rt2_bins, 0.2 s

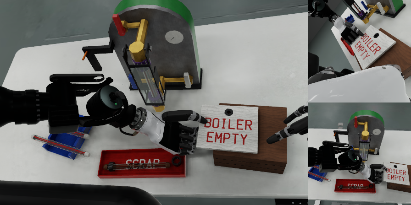R 305 -301 144, 8 87 -49, 67 -41 -61, 87, tips -42 99 192, -35 201 198, -49 122 152, -69 128 142, -89 134 133. L 362 -150 77, 36 -93 -7, -3 6 -100, 7, tips 37 106 197, 40 149 208, 44 111 154, 66 116 149, 87 119 142. Camera 6 -209 714, 53 25 -81, 13 -97 -22

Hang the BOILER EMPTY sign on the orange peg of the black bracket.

0 128 128 128 128 128 128 14 128 128 128 128 128 128 128 128 128 128 128 128 128 128 128 127 132 136 128 128 128 255 128 128 128 128 128 128 128 128 128 128 128 128 128 128 128
